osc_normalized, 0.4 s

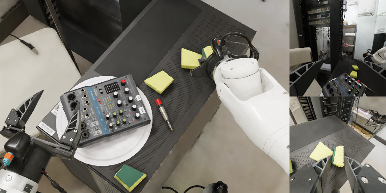R 584 -272 40, 71 -5 -71, 4 -99 11, 27. L 436 123 250, 85 -52 0, -52 -85 6, 79. Camera 111 16 902, 42 -9 -90, -21 -98 0

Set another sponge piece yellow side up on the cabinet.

[-0.038, 0.004, 0.173, -0.004, 0.006, -0.002, 1.00, 0.000, 0.000, 0.000, 0.000, 0.000, 0.000, -1.00]
